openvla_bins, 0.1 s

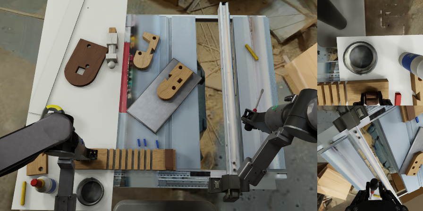R 233 45 772, -7 9 99, -86 -51 -2, 20. L -209 149 872, -3 32 95, -100 -3 -2, 32. Camera 909, 0 -33 -95

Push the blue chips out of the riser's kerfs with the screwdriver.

132 129 137 134 132 123 0 128 128 128 128 128 128 0
